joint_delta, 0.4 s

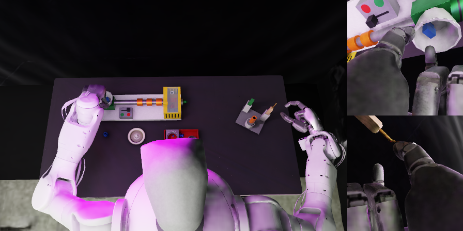R joints -8 -48 110 79 -84 16 23, 433 -470 178, 52 72 -45, -82 58 -2, 29, tips -50 -74 200, -47 -111 199, -28 -77 98, -6 -78 91, 12 -85 82. L joints 37 -49 63 95 -122 44 -22, 518 309 137, 5 0 -100, 95 32 5, 26, tips -47 79 195, -46 113 195, -26 79 99, -6 81 93, 13 86 83. Camera 22 17 1262, 35 -1 -94, -3 -100 0

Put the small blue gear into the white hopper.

R500500500500500500500501t500500500l500500500 L311470673643508544491503t500500500i500500500m500500500r500500500l500500500
